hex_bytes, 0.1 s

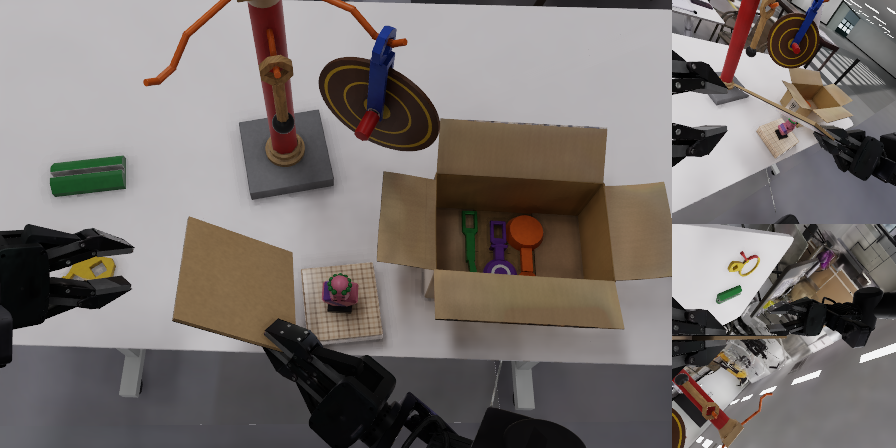R -59 667 164, -76 -13 63, 48 -77 42, 5. L -234 649 238, 77 55 33, -14 65 -75, 36. Camera 861, 0 91 40, 100 0 0

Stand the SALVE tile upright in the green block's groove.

7F782384E82B80A8C8FFF800800800800800800ACC
